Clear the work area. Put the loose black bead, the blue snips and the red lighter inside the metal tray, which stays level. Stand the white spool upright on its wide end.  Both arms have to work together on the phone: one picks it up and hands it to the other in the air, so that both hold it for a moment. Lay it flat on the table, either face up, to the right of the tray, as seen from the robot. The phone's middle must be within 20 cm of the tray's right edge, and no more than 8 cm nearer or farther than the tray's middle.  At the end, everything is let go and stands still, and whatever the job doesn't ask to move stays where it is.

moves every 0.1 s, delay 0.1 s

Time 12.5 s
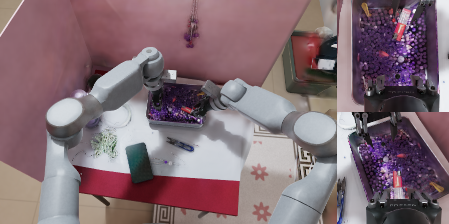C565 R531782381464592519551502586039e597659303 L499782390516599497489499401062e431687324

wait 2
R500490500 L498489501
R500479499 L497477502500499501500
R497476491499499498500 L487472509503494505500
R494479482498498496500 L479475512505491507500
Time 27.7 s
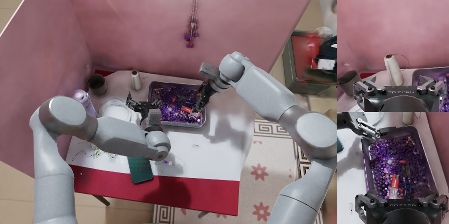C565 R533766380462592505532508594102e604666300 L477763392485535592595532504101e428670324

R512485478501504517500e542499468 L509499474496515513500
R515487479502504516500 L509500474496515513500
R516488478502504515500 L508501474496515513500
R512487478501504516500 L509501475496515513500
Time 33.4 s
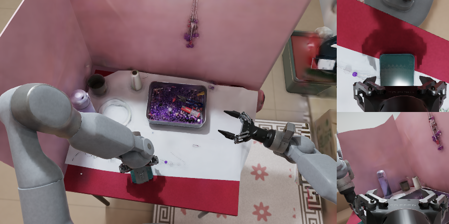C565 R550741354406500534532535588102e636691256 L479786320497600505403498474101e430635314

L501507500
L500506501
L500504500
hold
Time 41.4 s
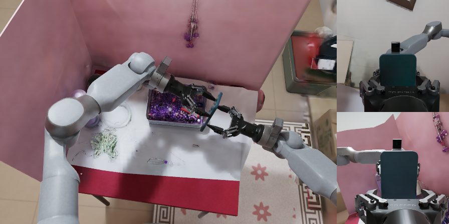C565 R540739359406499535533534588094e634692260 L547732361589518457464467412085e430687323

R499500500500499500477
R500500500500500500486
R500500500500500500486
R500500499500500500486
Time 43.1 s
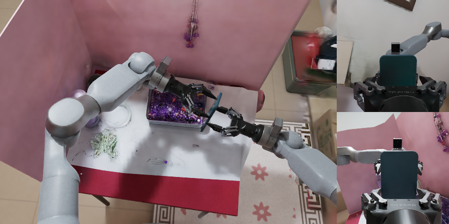C565 R541740358406501533532534589085e634691260 L547732361588517457464467413101e430687323

R523508503499499489490 L490499505
R517511507498497485490 L489499508
R514509512499496483490 L490499507
R513511513499496482490 L491499506500499501500
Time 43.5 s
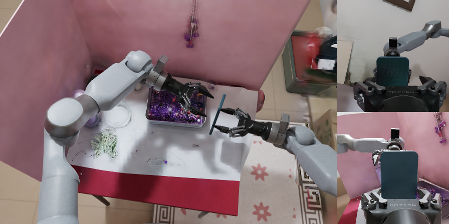C565 R549746359407524528535529589085e635687260 L543731363588517457464467413101e429687323

R512512514498496482490 L491499506
R512512514498496482490 L492498505
R513513515499496481490e495494512 L495499504
R514515515499496481490e494495514 L497500503
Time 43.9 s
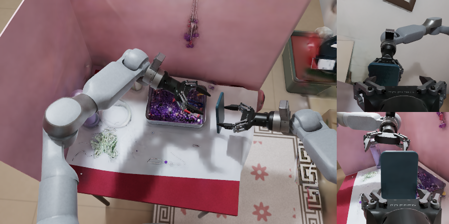C565 R554754363416550521536523590085e633682266 L541731364589518457464467413101e429687323

R514513517498497482490 L498500502
R515515517498496482490
R516518516498496482490
R517520515498496481490
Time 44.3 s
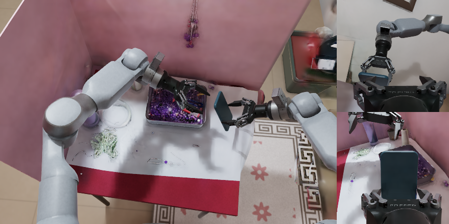C565 R560760368428568515536518591085e630680272 L541731364589518457464467413101e429686323

R517519515498496481490
R517519515498496481490
R516519513498496481490
R514518512498496481490
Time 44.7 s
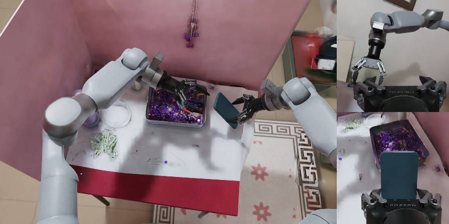C565 R567770373449586508535512593085e623676282 L541731365589518457465467413101e429686323

R512516511498496481490e481496522
R511515510498496481490e480497522
R507513509498496482490
R507513507498495482490
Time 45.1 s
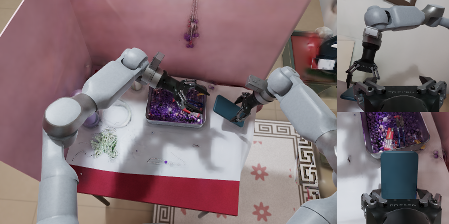C565 R572777376474597502531507595085e615674291 L541731365589518457465467413101e429686323

R508513507498495481490
R509513507497496481490
R506513506498496482490
R506512506499496485490
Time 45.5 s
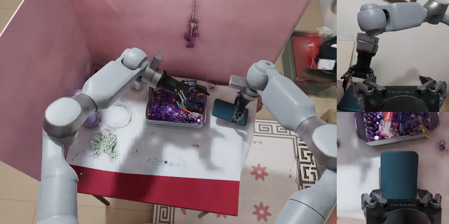C565 R575783377500600497526503596085e605672300 L541731365589518457465467413101e429686323

R504507504499498491490
R504506503499499494490
R505507503500500495490
R503508502500500495490
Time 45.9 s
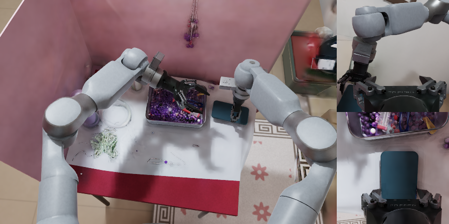C565 R576787378510599495524502597085e598672304 L541731365589518457465467413101e429686323

R503505502500499496490e490497505
R502504502e492496504
R504504503
R503506503
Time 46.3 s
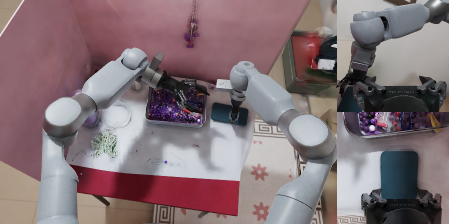C565 R576789378513599495523502597085e596672306 L541731365589518457465467413101e429686323

R502504502
hold
hold
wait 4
R501501500500500500518
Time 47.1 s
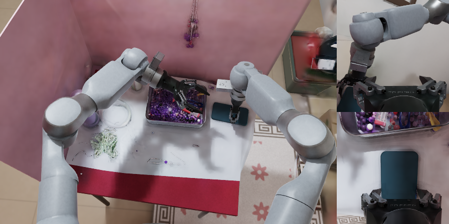C565 R576789379513599495523502597085e596672306 L541731365589518457465467413101e429686323

R501501500500500500518
R500500500500500499514
R500499500500500500505
hold
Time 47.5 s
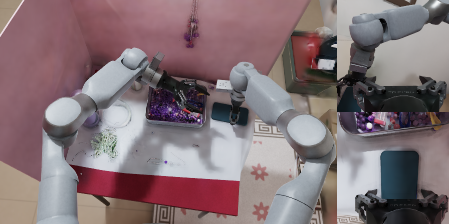C565 R576790379513599495523502597101e596673306 L541731365589518457465467413101e429686323

hold
hold
R499489500
R499479500
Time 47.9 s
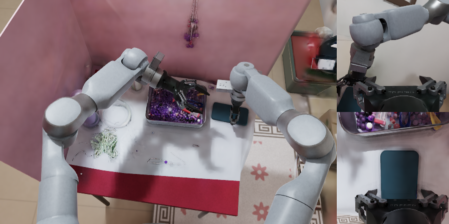C565 R576789378513599495523502597101e596671305 L541731365589518457465467413101e429686323

R500469502
R501466501
R501468500
R502472500
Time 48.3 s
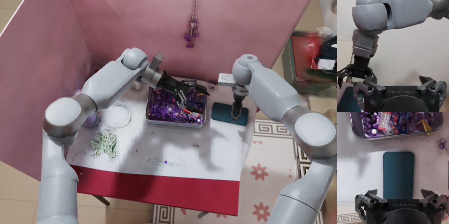C565 R576776379512599495523502597101e597665304 L541731365589518457465467413101e429686323

R501485500
R502495500e497493500
R501501498e497496501
hold
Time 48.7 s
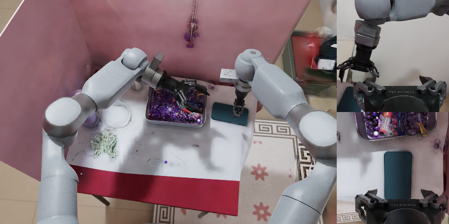C565 R577772379513599495523502597101e598661303 L541731365589518457465467413101e429686323

hold
hold
hold
hold
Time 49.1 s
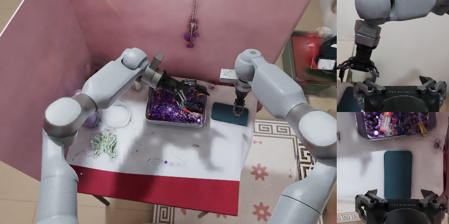C565 R576772379513599495523502597101e598661303 L541731365589518457465467413101e429686323

hold
hold
hold
hold
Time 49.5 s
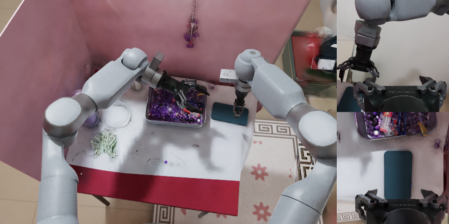C565 R577772379513599495523502597101e597661303 L541731365589518457465467413101e429686323

hold
hold
hold
hold
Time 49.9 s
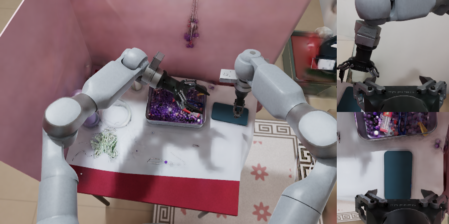C565 R576772379513599495523502597101e597661303 L541731365589518457465467413101e429686323

done
